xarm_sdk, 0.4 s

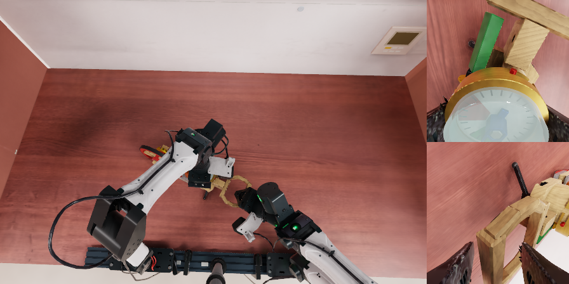R 197 -66 97, 42 52 -74, 30 69 66, 43. L 267 61 119, -3 -7 -100, -100 6 3, 79. Camera 47 17 934, 38 2 -93, 4 -100 -1
right.set_servo_cartesian([197.3, -65.7, 97.4, 138.2, 7.6, 149.5])
right.set_gripper_position(397)
left.set_servo_cartesian([266.9, 61.0, 118.6, 178.5, -4.1, -93.6])
left.set_gripper_position(722)

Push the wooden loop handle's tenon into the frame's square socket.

right.set_servo_cartesian([194.4, -66.4, 95.4, 138.3, 6.7, 149.5])
right.set_gripper_position(407)
left.set_gripper_position(342)
